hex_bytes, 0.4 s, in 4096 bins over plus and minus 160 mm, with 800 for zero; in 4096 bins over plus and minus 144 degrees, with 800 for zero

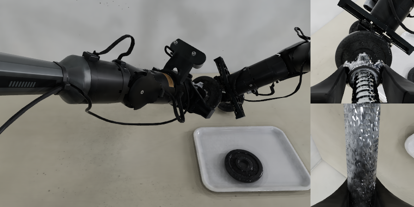R 130 372 444, -78 61 16, 26 55 -79, 22. L 88 309 387, 59 56 58, 65 11 -76, 46. Camera 487, -1 66 75, 100 2 0

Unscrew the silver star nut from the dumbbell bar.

800800800800800800FFF7FC8067EF7F07F7150975
